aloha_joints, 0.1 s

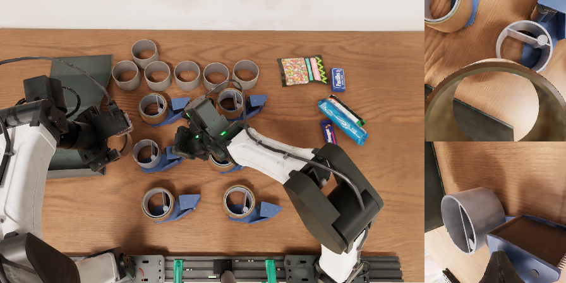R joints 43 117 71 -7 -30 57, 304 135 64, 4 71 -71, -6 -70 -71, 0. L joints 15 87 67 -60 20 77, 301 278 147, 24 -27 -93, -88 -47 -9, 86. Camera 77 38 777, 33 -1 -94, -1 -100 1
[0.261, 1.520, 1.167, -1.040, 0.343, 1.343, 0.90, 0.747, 2.043, 1.245, -0.129, -0.527, 0.988, 0.00]

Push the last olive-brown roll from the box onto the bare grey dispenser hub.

[0.187, 1.539, 1.222, -1.104, 0.379, 1.705, 0.72, 0.751, 2.059, 1.233, -0.133, -0.518, 0.986, 0.00]
